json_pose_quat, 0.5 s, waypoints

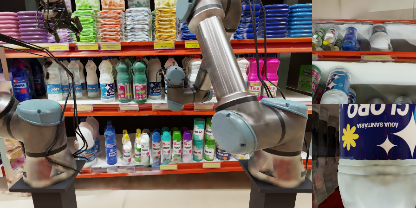R 591 -59 174, 100 2 -1, -2 100 -1, 66. L 374 409 329, 50 -1 -87, -1 100 -2, 87. Camera -566 -7 270, 97 3 -24, 3 -100 -2
{"right": {"position": [0.591, -0.059, 0.174], "rotation": [0.704, -0.011, 0.710, 0.004], "gripper": 0.066}, "left": {"position": [0.374, 0.409, 0.329], "rotation": [0.257, -0.006, 0.966, -0.008], "gripper": 0.087}}

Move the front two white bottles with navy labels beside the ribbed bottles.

{"right": {"position": [0.599, -0.092, 0.176], "rotation": [0.706, 0.036, 0.706, -0.037], "gripper": 0.028}}
